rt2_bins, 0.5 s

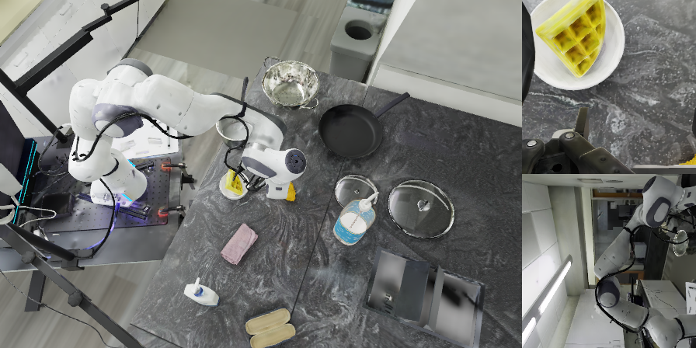R 536 -77 121, -28 30 -91, 77 64 -3, 82. Camera 519 -640 1291, 1 45 -89, 100 -8 -2

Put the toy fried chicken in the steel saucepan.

0 183 118 108 83 103 42 33
